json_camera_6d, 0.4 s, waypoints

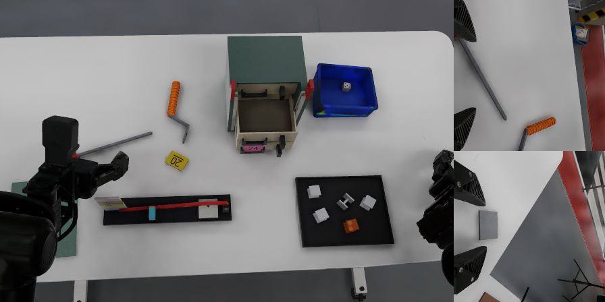R 529 31 922, 56 -36 75, 73 64 -23, 57. L -264 -5 871, 8 -37 92, 99 16 -2, 87. Camera 858, 4 -38 -92
{"right": {"position": [0.529, 0.031, 0.922], "rotation": [0.395, -0.674, -0.624, 0.728, 0.644, -0.234], "gripper": 0.057}, "left": {"position": [-0.264, -0.005, 0.871], "rotation": [0.144, -0.913, -0.382, 0.986, 0.164, -0.020], "gripper": 0.087}}

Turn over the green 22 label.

{"right": {"position": [0.539, 0.022, 0.936], "rotation": [0.397, -0.671, -0.626, 0.727, 0.647, -0.231], "gripper": 0.055}, "left": {"position": [-0.215, 0.008, 0.864], "rotation": [0.240, -0.912, -0.332, 0.960, 0.275, -0.060], "gripper": 0.076}}
